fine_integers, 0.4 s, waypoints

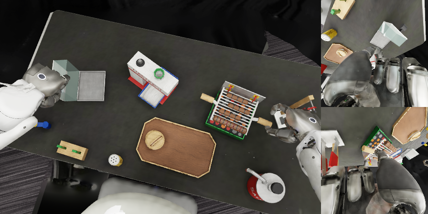R 539 -254 138, 4 34 -94, -99 11 0, 42, tips -45 -76 201, -41 -125 201, -17 -80 100, 3 -81 93, 21 -87 83. L 399 407 206, 7 17 -98, 99 7 9, 0, tips -27 99 189, -28 104 190, -12 80 100, 7 81 93, 26 87 83. Camera 251 30 972, 25 9 -96, 33 -95 0
53927,-25412,13799,-19109,21310,3338,4153,-4463,-7555,20150,-4089,-12511,20141,-1715,-7996,9977,307,-8127,9348,2127,-8699,8290,39931,40692,20578,-20856,-22553,-2679,0,-2737,9865,18933,-2841,10381,19015,-1245,7974,10038,749,8139,9345,2556,8719,8262

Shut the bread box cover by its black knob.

53945,-25410,13817,-19121,21301,3352,4394,-4437,-7614,20137,-4087,-12506,20140,-1714,-7994,9979,307,-8127,9348,2127,-8699,8290,46656,44949,19685,-21020,-22996,-3049,0,-2739,9859,18937,-2838,10374,19012,-1245,7974,10038,752,8134,9350,2556,8719,8262
